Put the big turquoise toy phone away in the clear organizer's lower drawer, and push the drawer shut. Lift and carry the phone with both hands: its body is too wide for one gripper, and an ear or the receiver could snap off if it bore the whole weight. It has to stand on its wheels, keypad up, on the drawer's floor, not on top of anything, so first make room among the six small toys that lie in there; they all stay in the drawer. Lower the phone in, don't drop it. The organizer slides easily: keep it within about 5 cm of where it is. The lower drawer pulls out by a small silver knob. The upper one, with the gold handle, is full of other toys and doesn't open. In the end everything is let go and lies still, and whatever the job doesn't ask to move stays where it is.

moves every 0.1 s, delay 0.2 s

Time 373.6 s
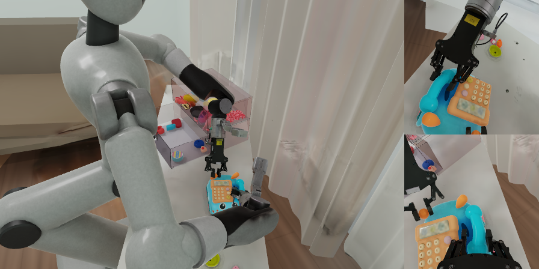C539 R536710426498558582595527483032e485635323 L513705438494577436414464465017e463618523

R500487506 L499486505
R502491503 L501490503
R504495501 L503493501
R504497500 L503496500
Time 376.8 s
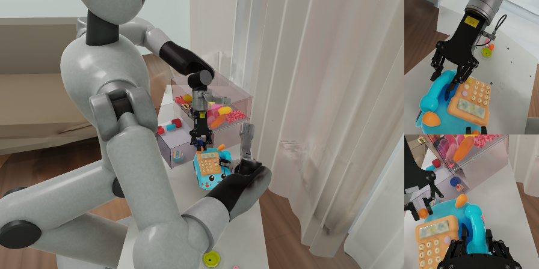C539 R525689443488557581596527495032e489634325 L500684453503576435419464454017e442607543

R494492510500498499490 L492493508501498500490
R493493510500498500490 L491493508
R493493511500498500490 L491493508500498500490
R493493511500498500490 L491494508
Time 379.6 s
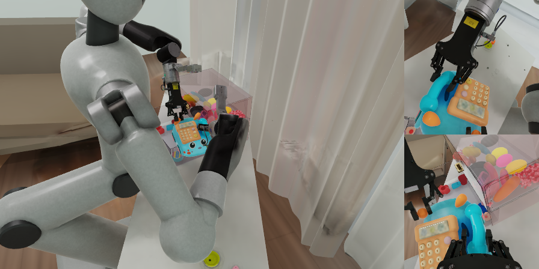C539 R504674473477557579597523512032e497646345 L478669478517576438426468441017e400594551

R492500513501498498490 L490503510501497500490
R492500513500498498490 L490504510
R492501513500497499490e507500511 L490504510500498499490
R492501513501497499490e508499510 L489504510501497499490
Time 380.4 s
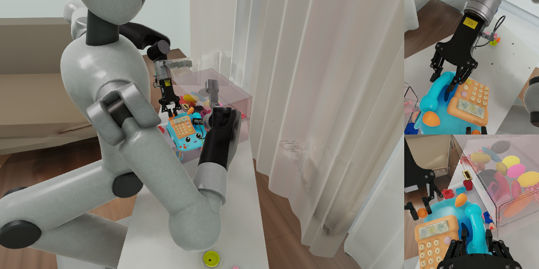C539 R498674483474557578596519518032e500648354 L472670486523576440429471436017e387592547

R491501513501497499490 L489504510501497500490
R492501513501497499490 L489504510501497500490
R492501512500497499490 L489505509501497500490
R492501512500497499490 L489505509500497500490
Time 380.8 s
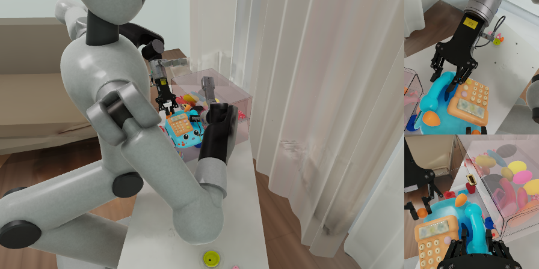C539 R495674488472557578596517522032e501649359 L469670490527577442431473433017e380590544

R492501513501497498490 L489505509500497500490
R492500513501497498490 L490504509501497500490
R494500508 L492504506
R495500507500498499490 L493504505500498500490
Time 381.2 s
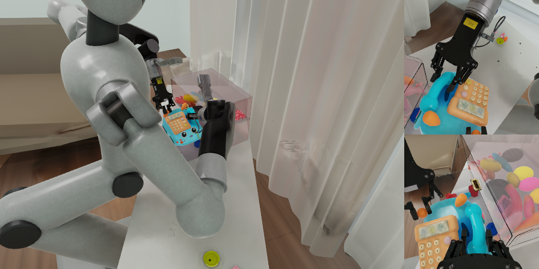C539 R492674493470557577595515526032e502649363 L466671494531577444433475430017e375589542

R494501508 L492504506500498500490
R494500508500498499490 L492504506501498500490
R495500508501498499490e506496507 L492504505501498500490
R495500508501498499490e506496507 L493504505
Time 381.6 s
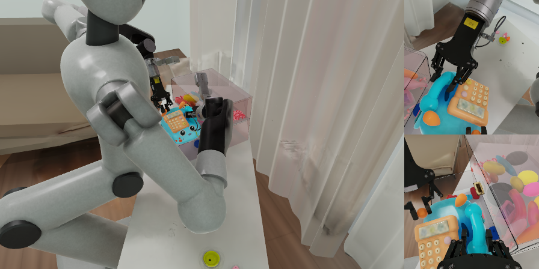C539 R490674495469557576595514528032e503649366 L464671496533577445435476428017e372587539

R495500507500498499490 L493504504500498500490
R495500506 L493504504
R496500506501498500490 L494504504500498500490
R496500506 L494503504
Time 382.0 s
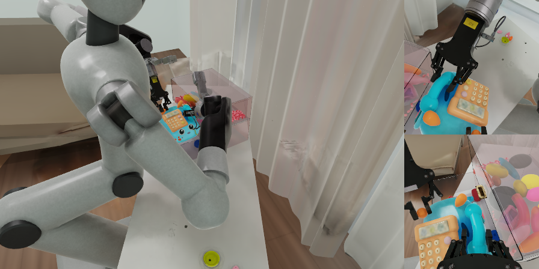C539 R489674498468557576595513530032e505648369 L462672498535576446436477426017e369587538

R496500505500498499490 L494504503
R496500505 L494504503501499501490
R497500505 L495504503
R497500504501499499490 L495503503500499501490
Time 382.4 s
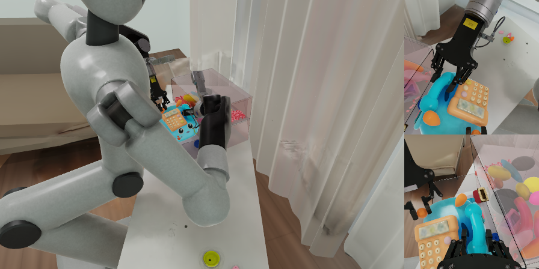C539 R488674499467557575594512532032e505648371 L461672499537576447437478425017e368586536

R498499503 L496503502
R497500503 L495504502500499500490
R497500504500498500490 L495504502
R497500505 L494504503500498501490
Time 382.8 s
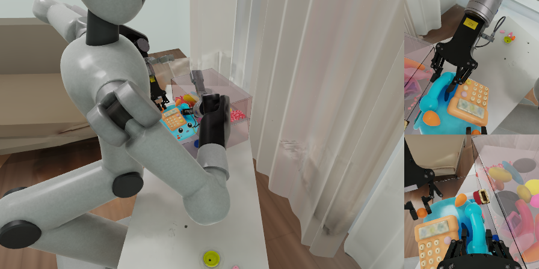C539 R487674500467557576594511533032e505648372 L460672500537576447438479425017e367585535

R497500505 L495503503
R497500504500499499490 L495504503
R497500504 L495504503501499500490
R496500505501499499490 L494504503
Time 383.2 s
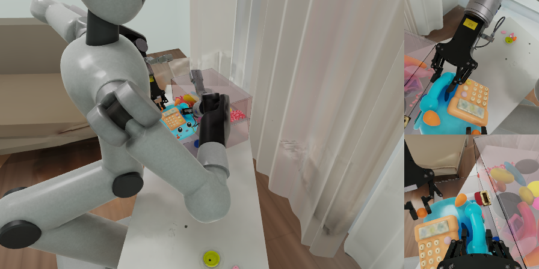C539 R486675502466557575593511534032e505648373 L460672501538576448439479424017e365585534

R497500503 L495504502
R499500502 L496503501
L497503500
L497503500
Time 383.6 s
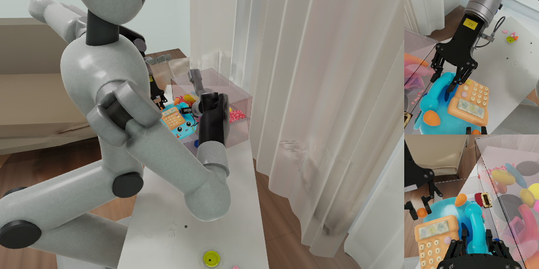C539 R486675503466556575593510535032e506648374 L459672502539576449439480423017e365585534

L497503500
L497503500
L497503500
L498502500
L498501500
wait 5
R501504500 L499506500
R501509501 L499512500
R500512501500500499490 L499515501499500500490
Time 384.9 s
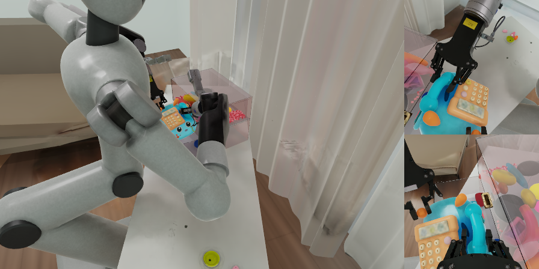C539 R485676503466557575593510535032e505648374 L459673502539576449439480423017e365585534

R500512500 L499515501
R501512500500502499490 L499515502500501500490
R501512500 L500515502500502499490
R501512500500503499490 L500515502500502499490
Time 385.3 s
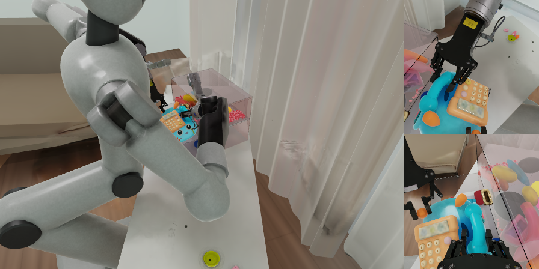C539 R486680503467557575593508535032e505649374 L459679502540575448438480424017e368585536

R502512500500503499490 L500514503500503500490
R502512500500503499490 L501514504500503500490
R502512500499504499490 L501514504500503499490
R500512501499504499490 L499514505500503500490
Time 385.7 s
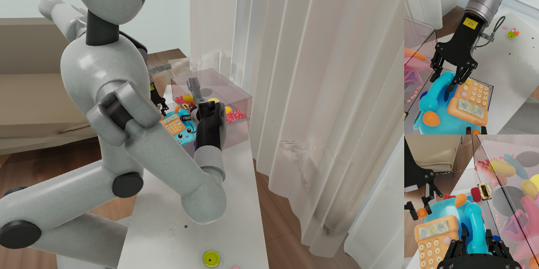C539 R486685503471558576595507531032e502650373 L460684503539575446435481426017e372587539

R500512502500504500490 L499514506500504500490
R499512503500504500490 L499513507500504500490
R498512503500504500490 L498513507500504500490
R497511504500504500490 L497512508500503501490
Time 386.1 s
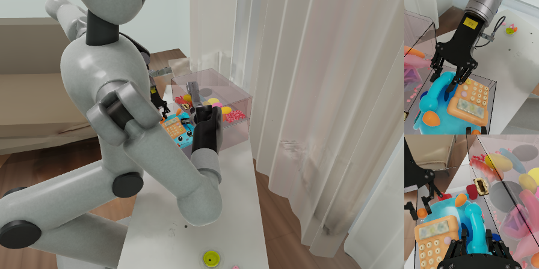C539 R487690504476558577596506526032e500652373 L460689506538574444431482430017e376589542

R497510505499504501490 L496511509500503501490
R497509506499504501490 L496510510500504501490
R497509507500504501490 L496510511500504501490
R496509507500504501490 L496510511500504502490
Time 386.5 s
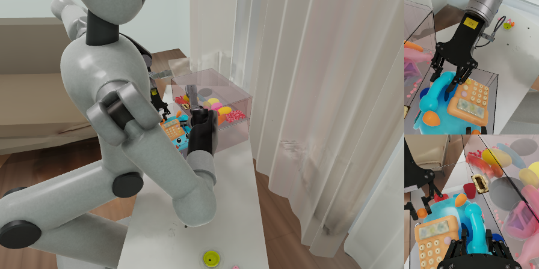C539 R486694507479559578598506521032e496655375 L459693509535574442428481433017e380590544

R496509507499504501490 L495509511500504502490
R496509507499504502490 L496509511500504502490
R496509507499504502490 L496508511499504502490
R496508507499504503490 L496507511499504503490
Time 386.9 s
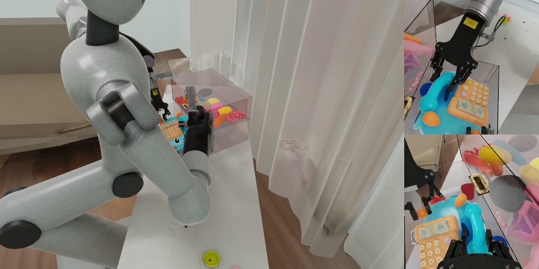C539 R484697510483559579598508516032e493656377 L458696514530574440425480437017e383592546

R497507506499504503490 L497506510500503503490
R499505504500503502490 L499504508
R500504504500503502490 L500504508500503501490
R500505505500504502490 L500504508499503501490
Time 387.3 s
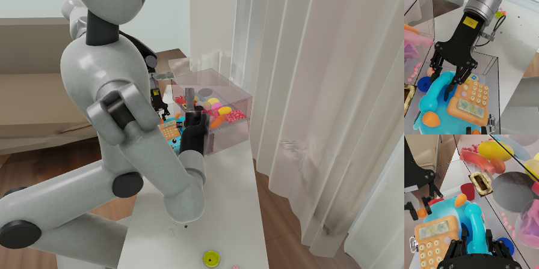C539 R483700512484559579599511512032e490658380 L456698517525575438423476441017e387593547

R500505505499504502490 L500504509500503502490
R500503502500503502490 L500503505
R502503502500503502490 L501503505500502501490
R502503503500503502490 L502503506500502501490
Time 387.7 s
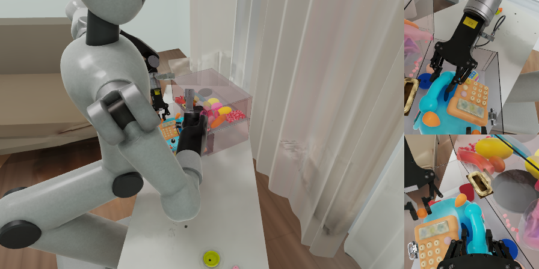C539 R482702514486560579599513508032e487659382 L456700520521575437421474444017e390594548

R502503503500503502490 L502503506500502501490
R502503502500503501490 L502503505500502501490
R502502502 L502503505500502501490
R502502502500502501490e503499501 L502502504
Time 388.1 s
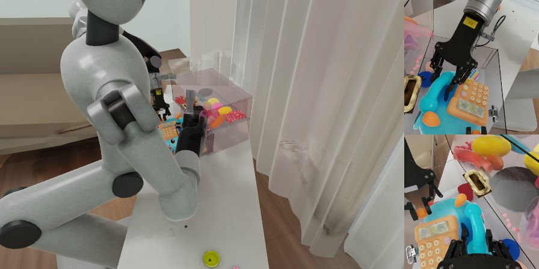C539 R482704515487560579599515505032e486659382 L456701522518575436420473446017e393595549

R502503501500503502490e504498501 L502502504500502501490
R503502501 L503502504
R504502501500502501490 L503502503500502501490
R503502501 L502503503
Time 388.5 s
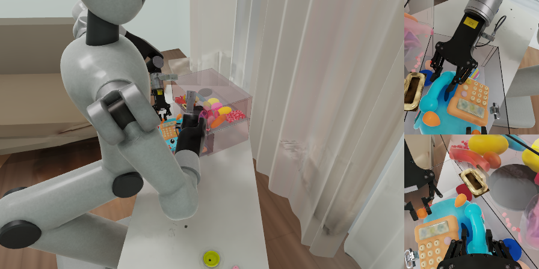C539 R482705515488560579599517502032e486659383 L457702523515575435419471448017e395596550

R503503501500502501490 L503503503500502501490
R503503500500503501490 L503503503
R503504500499503501490 L503503503500502500490
R503503500 L502502502
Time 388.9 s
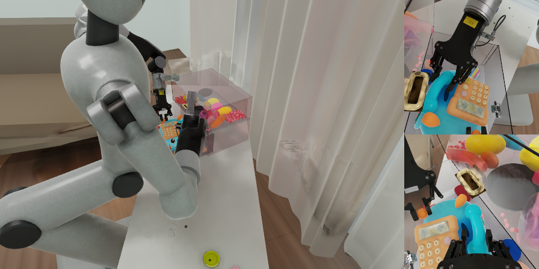C539 R483706516489559580598517500032e486659384 L458703524512575435419470450017e398597550

R503504499500502501490 L503502502500502501490
R503504499 L503502502
R503504499499502501490e505498500 L503502502
R502503499e505498500 L502501501
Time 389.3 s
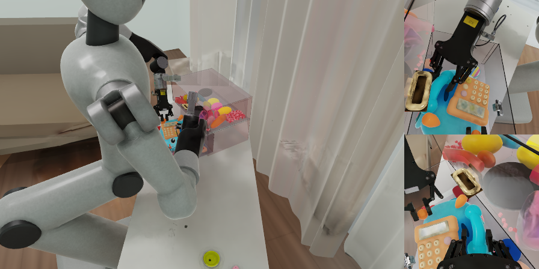C539 R484706516490559580598518499032e485659384 L458703525510574434418469452017e400598550

R502502499
R501502498
R501502498
R502502499
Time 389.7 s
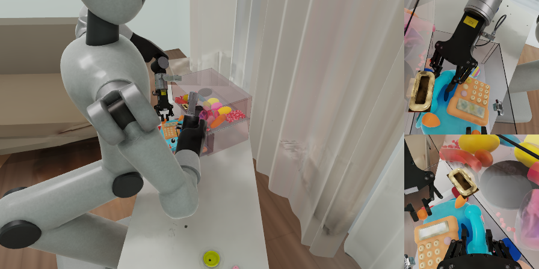C539 R484707516491560580598519497033e486659384 L459704525510574434418469452017e401598551

R501502499
R501501499
R501501499
R501501499
R501501499
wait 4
R502503499 L502501501
R503505500 L504501501
R503506500 L504501501
R503506500 L503501501
R502505499500500500514 L502500501500500500514
R501504499500500500507 L501500500500500500513
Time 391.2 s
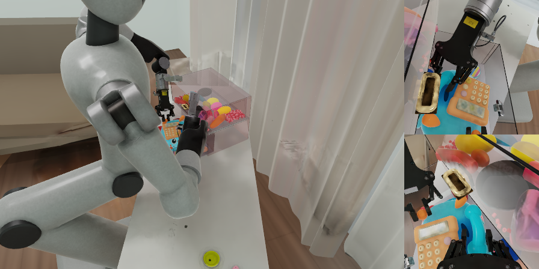C539 R485708517491559580598519497033e487659384 L460704525510575434418469452018e402599551

R499503499499500500505 L501500500500500500510
R493502499 L503499501
R493502500 L504498501
R493502500 L504498501
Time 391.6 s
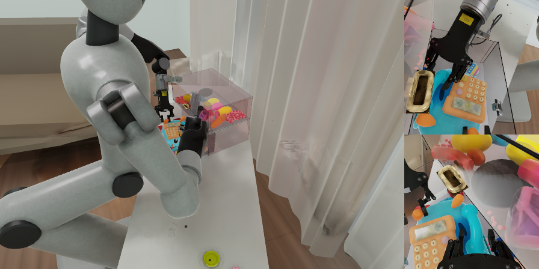C539 R487708516493559580598517496040e487659384 L459705525509575434418468453029e402599551

R493502500 L503499501
R494498496 L504494502
R495494493 L504489503
R496491491 L502487503
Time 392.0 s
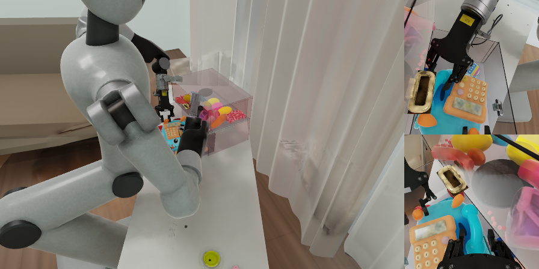C539 R487708516492560580598518496040e487659383 L460704525509575434418468452029e402598551

R496489492e506498490 L500487502
R495488492e506498490 L499487500
R495489492 L498487498
R495489492 L497488498
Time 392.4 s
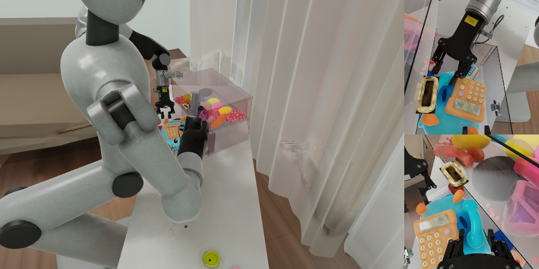C539 R487705512492561579598518496040e488659380 L460699526510575434418468452029e399597550

R495490492 L497488498
R495491494 L498492499
R495493496 L500496500
R494494498
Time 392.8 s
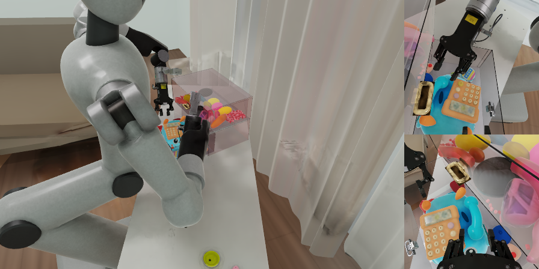C539 R487702508492561579598518496040e489658376 L459695525510575434418469452029e396595550

R494494499
R494494499
R495494499
R495494498
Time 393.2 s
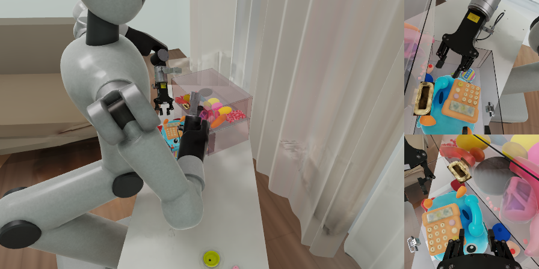C539 R487701507492561579598518496040e489658374 L459695525510575434418469452029e396595550

R495494498
R495494499
R495494499
R495494498
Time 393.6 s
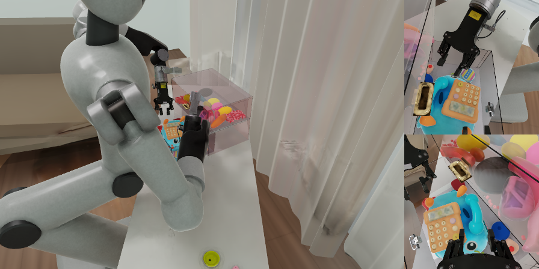C539 R487700505492561579598518496040e489658373 L459694525510575434418469452029e396595550

R494495498
R494495499
R495496501
R495496502 Le504496501
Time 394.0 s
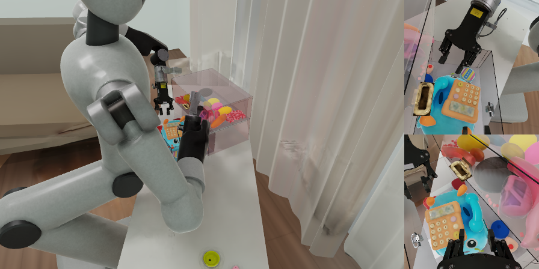C539 R487700504492561579598518496040e489658372 L459694525510575434418469452029e396595550

R495496502 Le503496501
R495496502
R496497502
R497498501 L498501499
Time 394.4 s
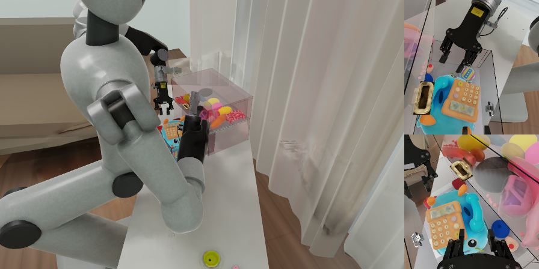C539 R487699504492561579598518496040e489658372 L459694525510575434418469452029e396594550

R498498501
R499499501
hold
hold
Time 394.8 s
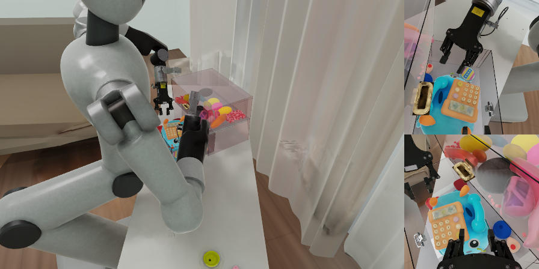C539 R486699504491560579598519497040e489658372 L459694525510575434418469452029e396594550

hold
hold
R501497495 L497500496498496497471
R503495490 L493500491497492494471
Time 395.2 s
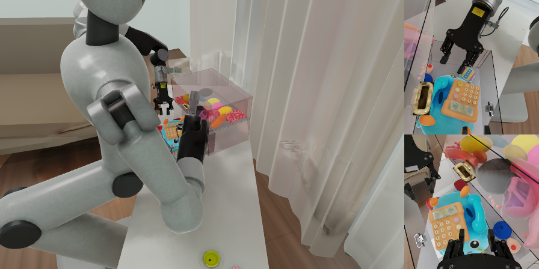C539 R486699505491560579598519497040e489658371 L459694525510575434418469452029e395594550

R505495487 L487501490497489494483
R505496487 L487500490496489494500
R505495487 L487500490496489494500
R505496486 L487501490496489495500
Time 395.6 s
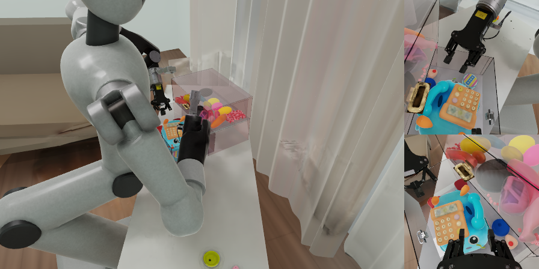C539 R487696501491560580598519497040e490657368 L457694521526570433422475443000e388593547

R506496486 L487501489496490495500
R505497486 L487501489496490494500
R505497486 L487500489496489494500
R505497486 L486501490496489494500
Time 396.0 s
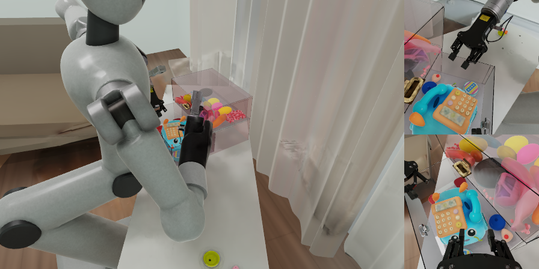C539 R489694496491560580598519497040e491656363 L454694517543562435429479433000e380591544

R506498486 L487501490496490494500
R505499485 L487501489496490495500
R505499485 L487501489496489495500
R505498486 L487501489496489495500
